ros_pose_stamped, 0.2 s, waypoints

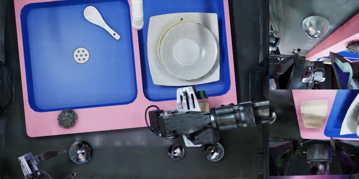R -66 -208 107, 8 -59 -81, 99 15 0, 61. L -217 185 94, 28 -72 -63, 92 39 -4, 61. Camera -2 0 859, -1 -1 -100, 0 -100 1
right_pose: {position: {x: -0.0662, y: -0.2078, z: 0.1068}, orientation: {x: 0.620, y: 0.720, z: -0.205, w: 0.235}}
right_gripper: {position: 0.0614}
left_pose: {position: {x: -0.2171, y: 0.1855, z: 0.0936}, orientation: {x: 0.491, y: 0.757, z: -0.251, w: 0.349}}
left_gripper: {position: 0.0610}

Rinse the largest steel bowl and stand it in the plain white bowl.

right_pose: {position: {x: -0.0669, y: -0.2064, z: 0.1127}, orientation: {x: 0.624, y: 0.720, z: -0.201, w: 0.227}}
right_gripper: {position: 0.0626}
left_pose: {position: {x: -0.2104, y: 0.1820, z: 0.0794}, orientation: {x: 0.492, y: 0.752, z: -0.244, w: 0.365}}
left_gripper: {position: 0.0622}
